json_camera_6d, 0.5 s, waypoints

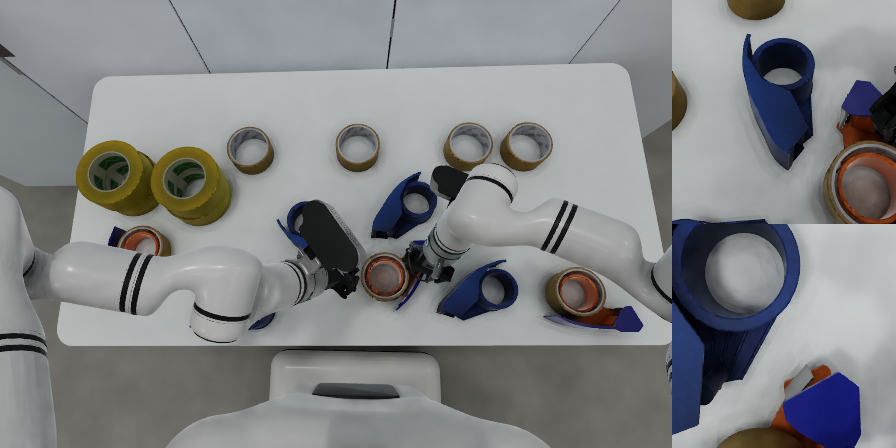R 160 93 793, -3 38 93, 90 42 -14, 16. L 21 72 725, 40 -2 92, 58 78 -24, 14. Camera 849, -4 -24 -97
{"right": {"position": [0.160, 0.093, 0.793], "rotation": [0.442, -0.826, 0.350, 0.897, 0.419, -0.143], "gripper": 0.016}, "left": {"position": [0.021, 0.072, 0.725], "rotation": [0.714, -0.623, -0.319, 0.577, 0.782, -0.235], "gripper": 0.014}}

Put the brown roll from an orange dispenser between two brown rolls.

{"right": {"position": [0.160, 0.093, 0.793], "rotation": [0.444, -0.825, 0.349, 0.896, 0.421, -0.144], "gripper": 0.016}, "left": {"position": [0.019, 0.073, 0.731], "rotation": [0.724, -0.605, -0.332, 0.563, 0.796, -0.222], "gripper": 0.015}}
